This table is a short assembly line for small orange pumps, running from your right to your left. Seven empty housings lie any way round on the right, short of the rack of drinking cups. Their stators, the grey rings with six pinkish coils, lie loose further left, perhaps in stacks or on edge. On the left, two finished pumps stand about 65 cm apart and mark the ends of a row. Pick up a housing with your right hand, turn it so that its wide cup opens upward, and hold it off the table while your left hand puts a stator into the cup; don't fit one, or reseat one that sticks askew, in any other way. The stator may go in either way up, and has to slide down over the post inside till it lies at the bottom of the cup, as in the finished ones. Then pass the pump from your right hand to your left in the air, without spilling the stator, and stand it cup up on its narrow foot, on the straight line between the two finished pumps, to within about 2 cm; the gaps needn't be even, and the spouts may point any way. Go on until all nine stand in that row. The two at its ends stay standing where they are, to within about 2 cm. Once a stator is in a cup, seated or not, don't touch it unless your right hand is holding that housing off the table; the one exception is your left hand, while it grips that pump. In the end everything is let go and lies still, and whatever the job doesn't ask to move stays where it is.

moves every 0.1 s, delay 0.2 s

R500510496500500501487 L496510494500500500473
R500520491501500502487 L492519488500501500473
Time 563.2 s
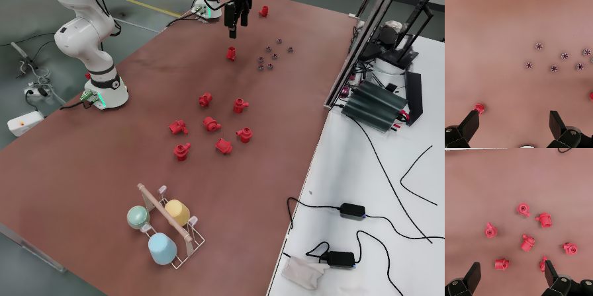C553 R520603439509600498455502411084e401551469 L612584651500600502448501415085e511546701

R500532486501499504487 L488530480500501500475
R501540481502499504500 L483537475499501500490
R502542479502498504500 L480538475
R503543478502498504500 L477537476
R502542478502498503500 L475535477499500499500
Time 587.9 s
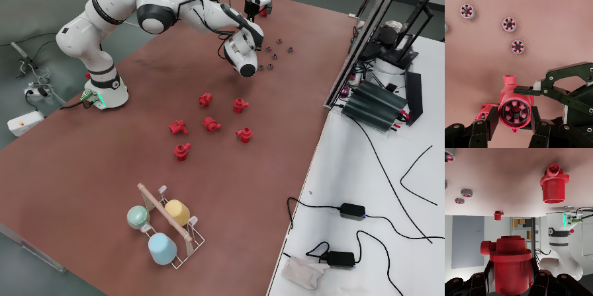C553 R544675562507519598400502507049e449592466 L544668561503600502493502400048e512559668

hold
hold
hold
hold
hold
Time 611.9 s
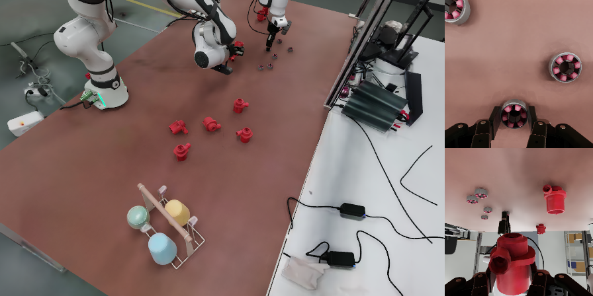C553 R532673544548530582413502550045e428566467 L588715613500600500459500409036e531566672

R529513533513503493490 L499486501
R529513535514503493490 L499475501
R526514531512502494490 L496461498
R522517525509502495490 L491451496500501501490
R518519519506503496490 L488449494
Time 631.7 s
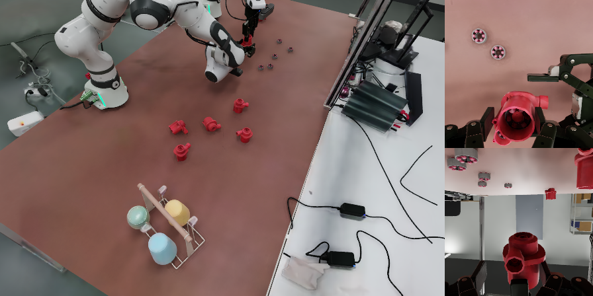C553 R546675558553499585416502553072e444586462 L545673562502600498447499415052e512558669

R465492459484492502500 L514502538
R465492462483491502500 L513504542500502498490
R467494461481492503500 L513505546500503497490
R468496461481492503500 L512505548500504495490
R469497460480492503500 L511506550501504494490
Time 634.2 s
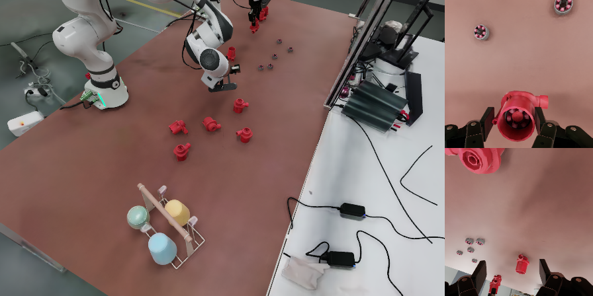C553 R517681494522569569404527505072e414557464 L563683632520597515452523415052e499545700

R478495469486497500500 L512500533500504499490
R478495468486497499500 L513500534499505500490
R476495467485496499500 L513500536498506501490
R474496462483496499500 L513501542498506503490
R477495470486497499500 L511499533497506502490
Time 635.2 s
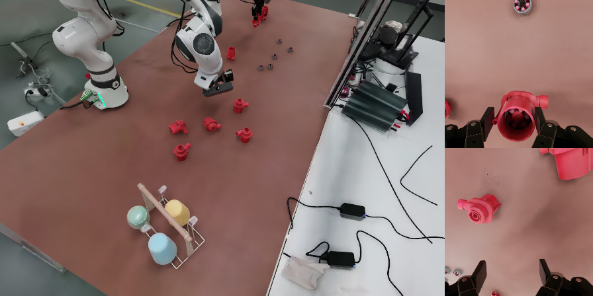C553 R507683470518588544405528483072e406553466 L569688661513598515452520414052e496543709

R476495467485496497500 L509500534495505503490
R474495462483495497500 L510501538495505503490
R476494470487496497500 L509500530495504502490
R475494468486495497500 L510502531495504502490
R474495465484494496500 L510505532495504502490
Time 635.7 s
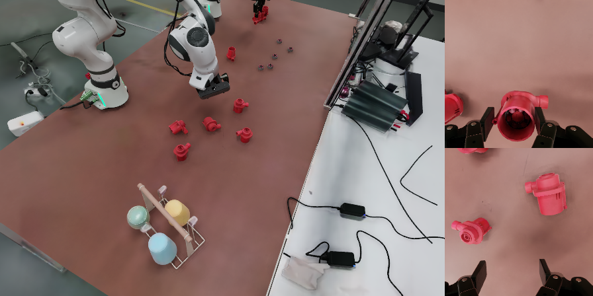C553 R503684458518594529407526474072e402552468 L572690676507599511450513414052e495543714

R473496460482494496500 L512507535494505502490
R474503462482493496500 L513513536495504501490
R475508466483493496500 L513517532497504500490
R478510472485494496500 L512520526498504499490
R482507482489495497500 L510518517500504500490
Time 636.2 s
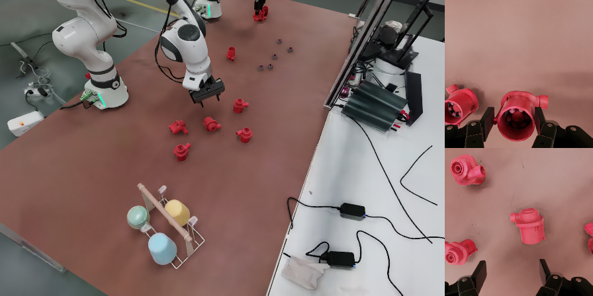C553 R498686444521597512410524464072e398550469 L574693689504600505450506414052e496544717

R487508489492496498500 L510520511501504500490
R491509494493496499500 L511521508501504500490
R494510495494497499500 L512520506501504499490
R495511497495498499500 L511520506501504499490
R497511498496499499500 L511517506501504499490
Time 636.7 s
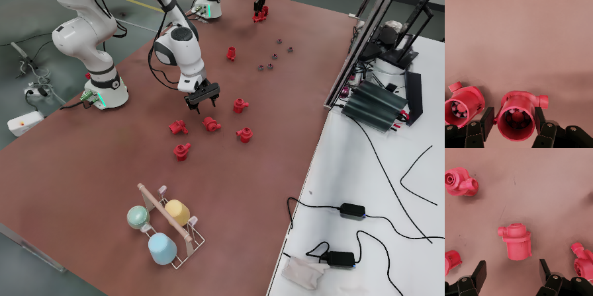C553 R494690439523597502413522456072e398550468 L574698694503600504450505414052e501544715

R497508499 L511516505501504499490
R497505500 L511515505501504499490
R497501501 L511514504501504499490
R497499501 L511513504501504499490
R497499501 L511510503501504499490
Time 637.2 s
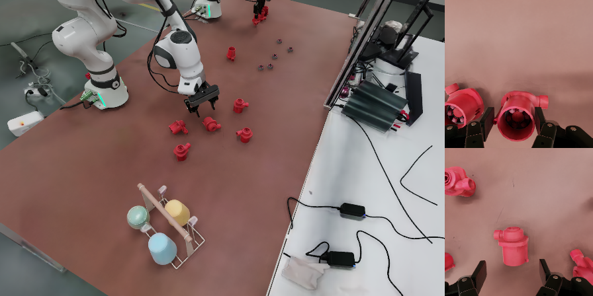C553 R494694438524597499414521454072e401551467 L574702695503600503450505414052e506545712

R497499501 L511508502502504499490
R497499501 L511506501502504499490
R497499501 L511505501501504499490
R497498500 L512504500501504499490
R498497499 L512504500501504499490
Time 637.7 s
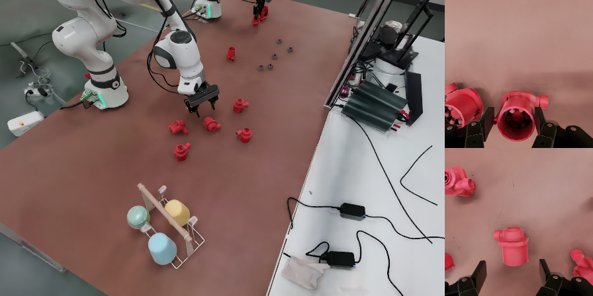C553 R494694438524597499414521454072e401551467 L574704696503600504450505414052e509545710

R498497499 L510504500502504499490
R499497499 L508504501501503500490
R499497500 L504503501
R499497501 L502502501
R499497501
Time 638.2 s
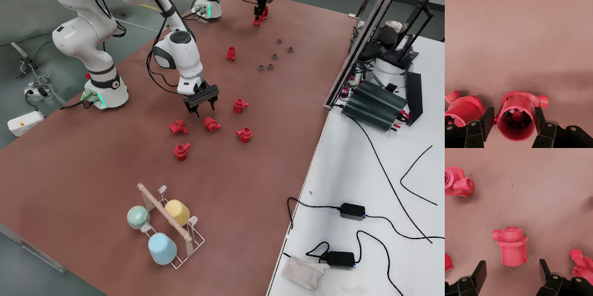C553 R493694438524597498413521454072e401551467 L577705696504600504447506415052e511546708

R498498501
hold
hold
hold
hold
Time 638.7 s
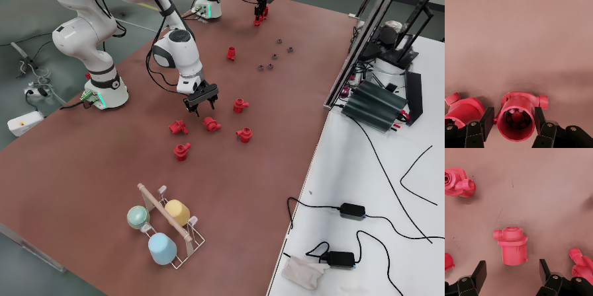C553 R493693438525597498414521454072e400551468 L577705696504600504446506416052e511546708

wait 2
L500501502501499500515
L500501501501499500515
L500501501501499500515
L500501501501499500510
L499500501
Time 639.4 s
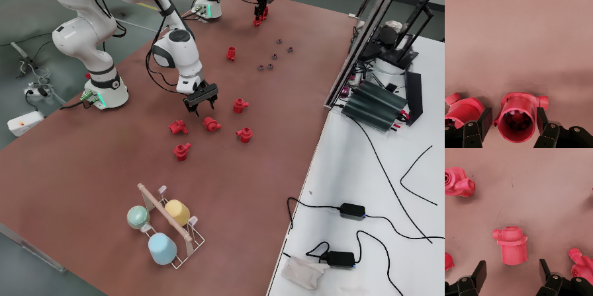C553 R493693438524597498414521454072e400551468 L577705696504600504446506416062e511546708

L498499500
L498498499
L498497499
L498497499
L498497499
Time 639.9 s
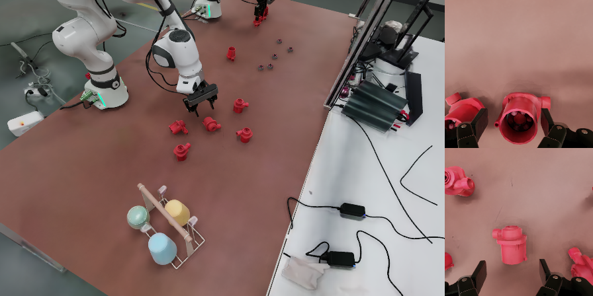C553 R493693438524597498414521454072e400551468 L578706696504600505447506416067e512546707

L498497500
R504510500 L498487500
R507519501 L498477500
R510529501 L502465492499500500491
R514538500 L507455484499499500491
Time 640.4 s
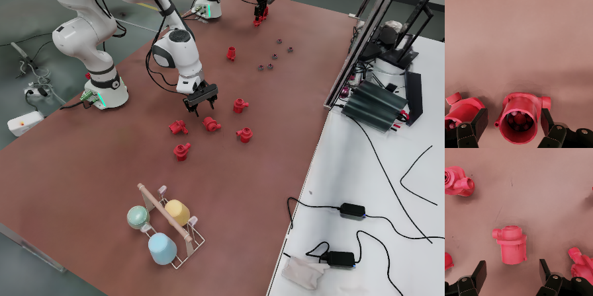C553 R493694439524597498414520454072e400551467 L578706697504600506447507416067e511546708

R515536500 L507457483499499499492
R516534499 L511466473500498499500
R516531498499500499500 L514476465
R515528497 L517485460501498500500
R514525497 L520491455501497501500
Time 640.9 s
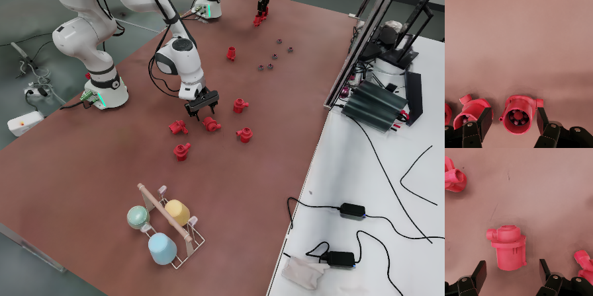C553 R494702439523597499413520454072e407554464 L581694692506600506448508415057e503544713

R513523497 L522497452501496502500
R512522497 L523502452501495503500
R511519497 L524507452501495504500
R510517497 L525509452500495505500
R509516497 L525509452500496505500
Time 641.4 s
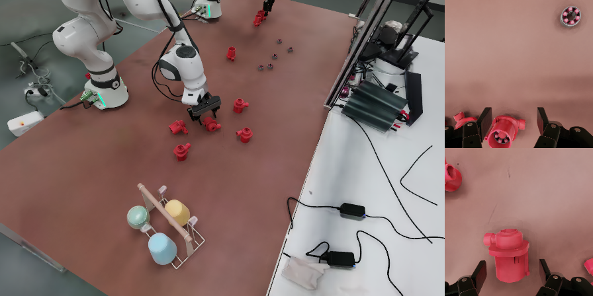C553 R496708439523597499413520455072e413557461 L589689677508600506451509413057e504544709

R508513498 L525509451499496505500
R508511498 L525508449498496505500
R507509498 L523507449498497505500
R507508498 L523508449498497505500
R506508498 L522509449497497505500
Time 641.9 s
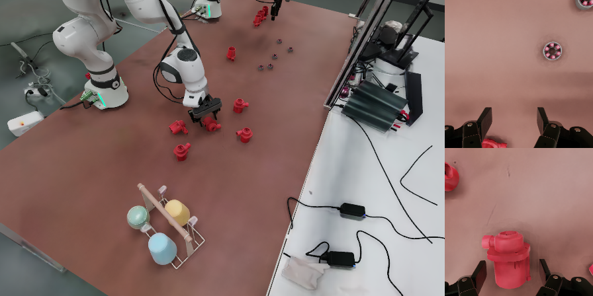C553 R497710439523597499413520455072e415559460 L598689662506600505455507411057e513547699

R506508498 L520510452497497505500
R505508498 L517513457497498505500
R504507499 L513516463498498505500
R503504499 L509517468498498505500
R502501499 L506516471498498505500
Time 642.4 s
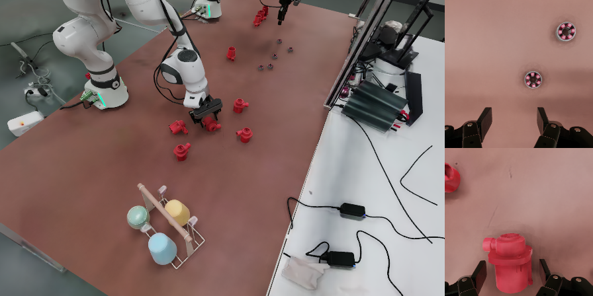C553 R498712439524597498413520454072e417560459 L607689648505600503457504410057e520552691

L503513477498498505500
R499497500 L500513481498499505500
R498497501 L498514485497499505500
R498498501 L496516486497499504500
R498498501 L495517487497499504500
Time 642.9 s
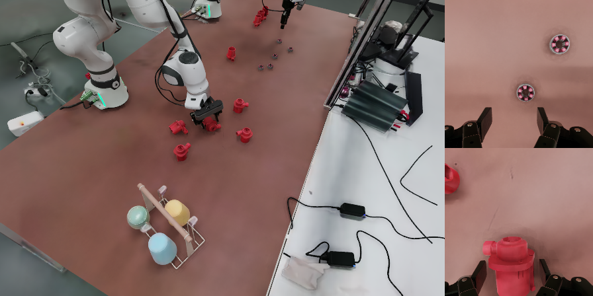C553 R499713438524597498413520454072e418561459 L611692643504600503458504409057e525555686

R498498501 L496517487497500504500
R498498501 L498516487497500503500
R498498501500500500460 L499514487497500503500
R498498501500500500460 L499511487497500503500
R498498501500500500460 L499509488497500503500
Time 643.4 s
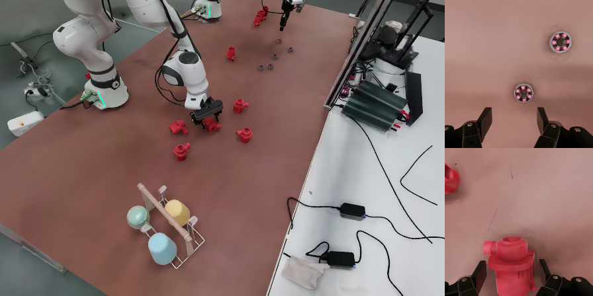C553 R499713438524597498413520454071e418561459 L610695643502600503459503409057e526556685

R498498501500500500460 L499508488497500503500
R498498501500500500460 L498508488497500503500
R498498501500500500460 L498508488497500503500
R498498501500500500460 L498507490497501502500
R498498501 L500506494
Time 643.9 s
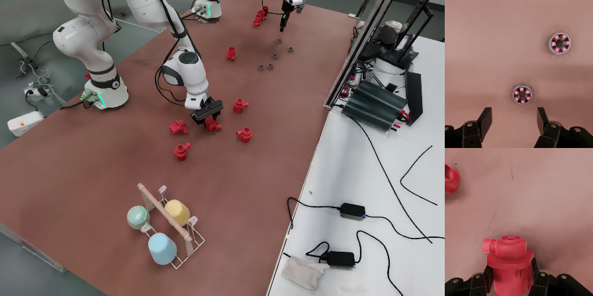C553 R499713438524597498413520454050e418561459 L610696642502600502460502408057e527557684

R499498500 L501503498
hold
hold
L499498500
L499498500
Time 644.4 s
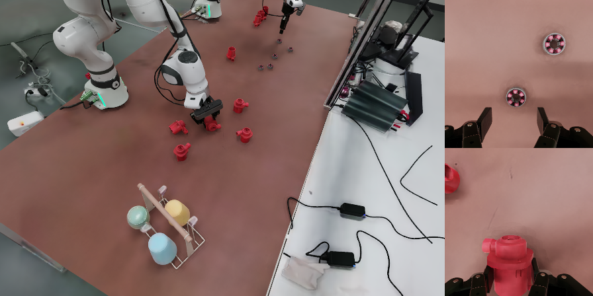C553 R498712438524597497413520454050e418560459 L610699640500600500459500409057e528558683

L498498500
L498498500
L498498501
L498498501
L498498501
L498498501
L498498501
L498498501
L498498501
L498498501
L498498501
L498499501
L498499501
L498500501
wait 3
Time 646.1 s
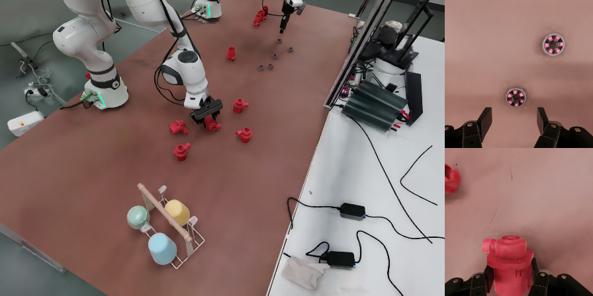C553 R498712438524597497413520454050e417560459 L610698640500600500459500409057e528558683

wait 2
R500490500 L500511500
R500479500 L499523501
R502464504503503502490 L499530501
R503451507506506504490 L501536500
R504449508507507504490 L503536498
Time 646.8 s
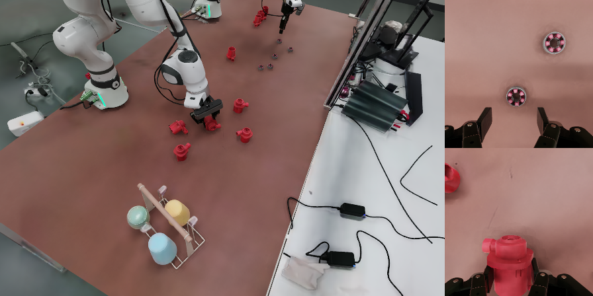C553 R498711439523597498413520455050e416559460 L609699640501600499459500409057e528558683

R508453518509509504490 L505534497
R511461528512510505490 L506531497
R514470536513510505490 L507527497
R519479542514510505490 L508523497
R522485545515510505490 L508520497
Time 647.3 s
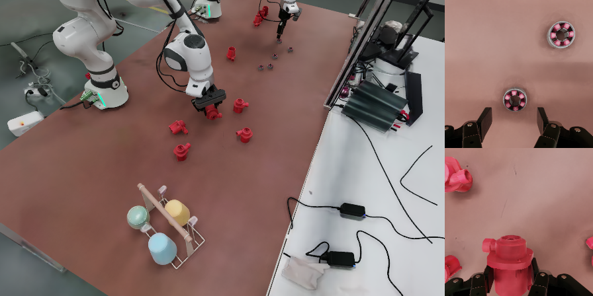C553 R499696444516598507408518465050e407554465 L607708641501600500459500409057e531561680

R523489547516510505490 L509518496
R525491548516509505490 L509515496
R526494548517509504490 L509513496
R528497548517509504490 L509512496
R528499548518509504490 L509511496
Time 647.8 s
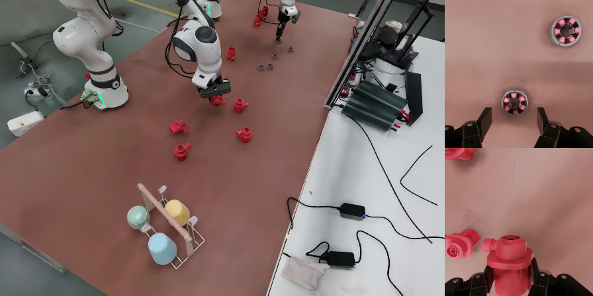C553 R504690461511597523403516479050e406553467 L607711641501600500459500409057e533563679

R529499548518508504490 L509511496
R529499547518508503490 L509511496
R530498548518508502490 L507509497
R530497548519508502490 L504505498
R529497548519507502490 L501501499
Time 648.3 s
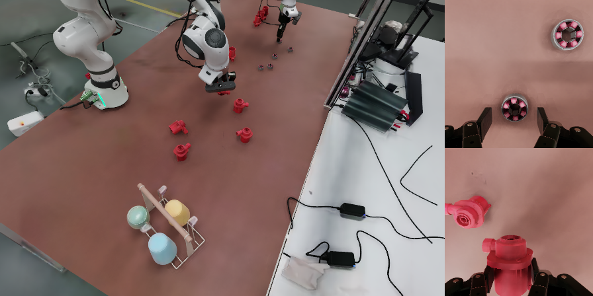C553 R510687478509590542401514492050e411555466 L609714641500600500459500409057e535564678

R529497548519507502490 L499498499
R529497547519507501490 L498496500
R529497547519507501490 L497496501
R529497547519506500490 L497496501500500501460
R529496546520506500490 L497496501500500501460
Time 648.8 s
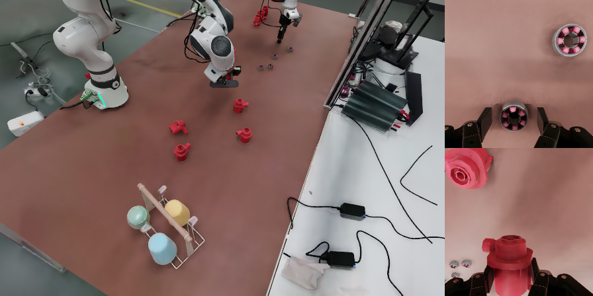C553 R517684496511579560401511503050e416559465 L610715640500600500459500409057e536566677

R529497545520505499490 L497496501500500500460
R529497545520505498490 L497496501500500500460
R529497545520505497490 L497497502501500501464
R529498544520505496490 L497497502501500501464
R529497544520505496490 L497497502500500500464
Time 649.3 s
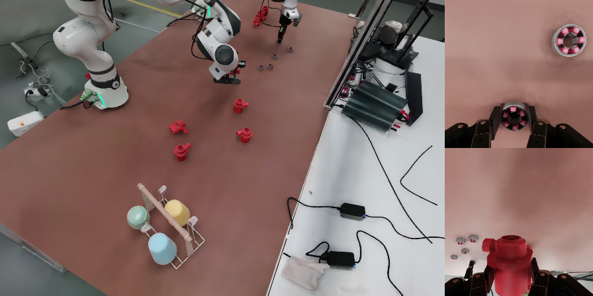C553 R523681513514564575401507513050e423563463 L610715640500600500459500409036e536566677

R529497543520505496490 L499497501
R529498543520505496490 L499497501
R529498543520505495490 L498490502
R529498544520505495490 L498483502
R529499543520505495490 L498477502
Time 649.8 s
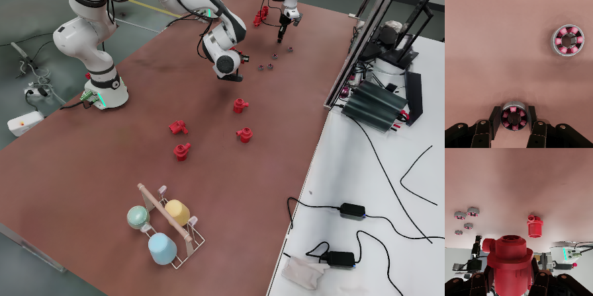C553 R530678531520545587402505520050e430569461 L610714640500600500459500409036e536565678

R529499543519506494490 L494468497
R529500543519506494490 L489461493501499500490
R528501541518506494490 L486460491
R525503537516505495490 L481462485
R524505533514505496490 L477467481503498499490
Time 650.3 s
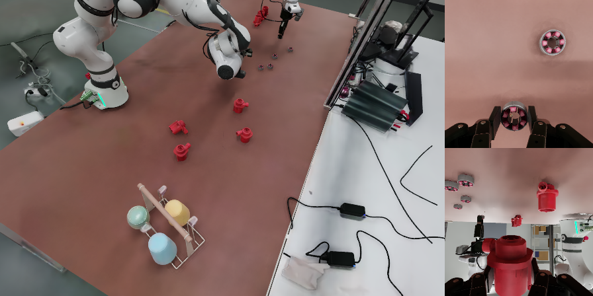C553 R537674547526523594403504525050e438578459 L608705637499600498458497409036e531561681

R522506530513505496490 L475471477503497499490
R519507523509504497490 L481480483503497498490
R516508520507504497490 L481482482503497498490
R515508518506504497490 L480482481503497498490
R514508518506504497490 L478480477503497498490
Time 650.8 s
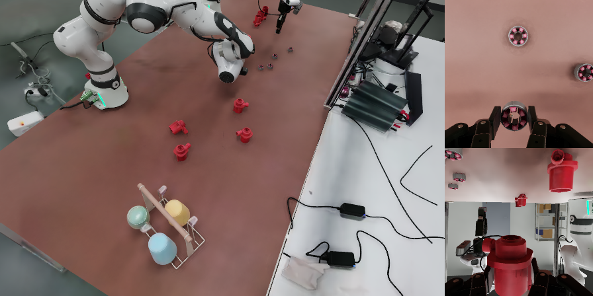C553 R542672558529506596404503529050e444587458 L600692627497600497459496409036e523555683

R512509516505504498490 L482483480503498498490
R510511512504503498490 L481481478503498498490
R508512508502503499490 L481480477503497498490
R507512505501503499490 L480478474503497498490
R506512504500503499490 L485482477502497497490
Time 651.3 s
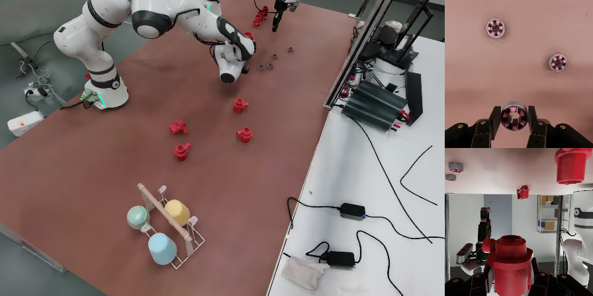C553 R544671562530500595405503530050e447591458 L591686619497600498460496408036e518553684

R505511505500503499490 L485480475502497497490
R505511505500503499490 L485480473502497497490
R504511505 L483478470503497497490
R504510504 L488481474503497497490
R503508501 L487480473503497497490
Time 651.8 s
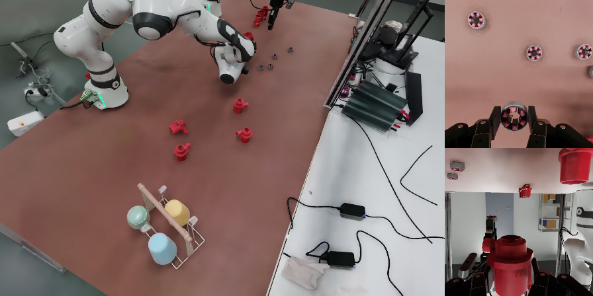C553 R545672562532498595405504532050e447593458 L581678609496600497461496408036e513551685

R503505499 L487480472503497497490
R502502498 L485478469503497497490
L489481473503497497490
L488481472502497497490
R498499500 L487480471502497496490
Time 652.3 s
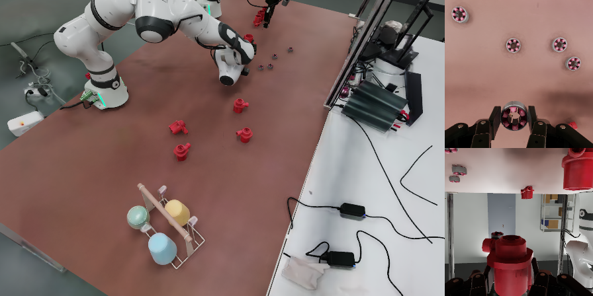C553 R546674563533498594406504533050e449595459 L572671599496600498462497407036e510550685

R497499501 L485478468502497496490
R497499500 L489481472503497496490
R498498500 L487482470503497496490
R498498499 L487483468502496496490
R498498499 L484483465502496496490
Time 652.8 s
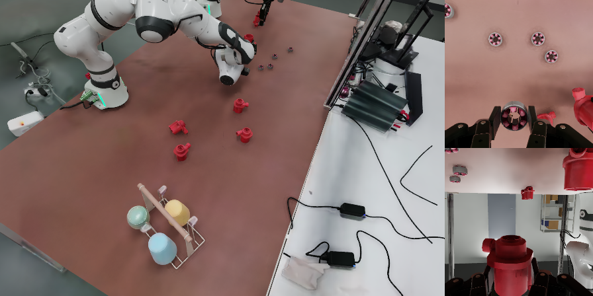C553 R546674563533498594406504533050e449595459 L564663589496600498463497407036e507550684

R498498499 L489488469502497496490
R498499499 L488492467503497496490
R498499499 L487496463503496497490
R497500500 L486499460503496497490
R497501500 L493503465502497497490
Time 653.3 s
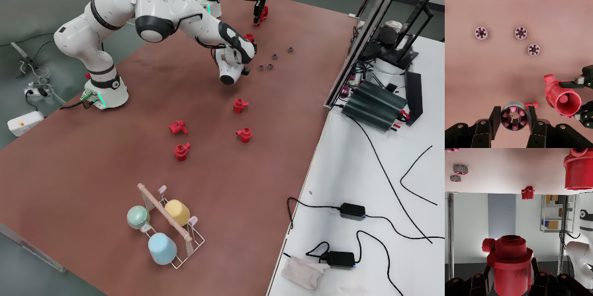C553 R546674563533499594406504533050e448595459 L554656580497600498464497407036e505550683

R497501500 L495507466502497496490
L498510468502497496490
L498510470503496496490
L498510471503496496490
L502509475503497497490
